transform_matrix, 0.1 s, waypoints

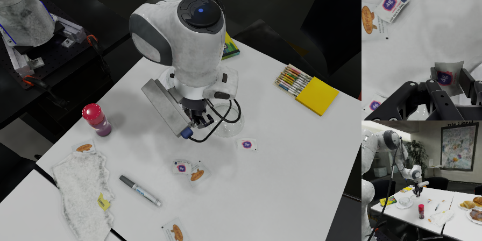R 626 109 80, -1 1 -100, -97 26 1, 36. Camera 801 -134 653, -30 34 -89, 74 67 1
matrix: -0.257 -0.966 -0.011 0.626 -0.966 0.257 0.013 0.109 -0.010 0.014 -1.000 0.080; gripper: 0.036

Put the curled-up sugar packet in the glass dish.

matrix: -0.656 -0.755 -0.014 0.542 -0.755 0.656 0.002 0.182 0.007 0.011 -1.000 0.103; gripper: 0.001
